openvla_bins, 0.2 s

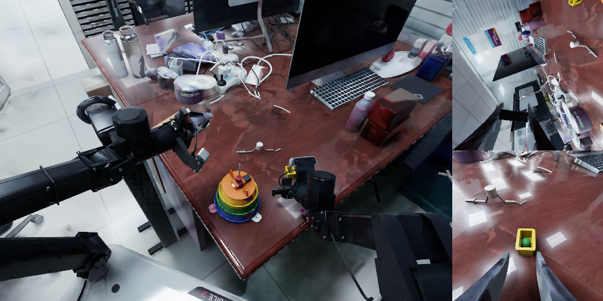R 208 89 757, -11 -33 94, 99 -7 9, 37. L -50 -73 586, 77 -40 49, -32 42 85, 33. Camera 654, 0 -66 -75

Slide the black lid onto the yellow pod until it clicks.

128 127 133 128 128 128 106 128 128 128 128 128 128 2
